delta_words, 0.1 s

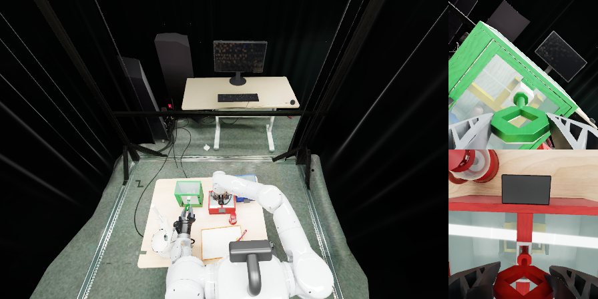R -30 1133 526, 2 100 6, -100 2 -3, 42. L -234 1107 454, 1 1 100, 76 -65 0, 42. Camera 1274, -1 77 64, 100 1 0

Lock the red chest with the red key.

R away 6 cw 1 close 42 L right 0 tipaway 0 close 42
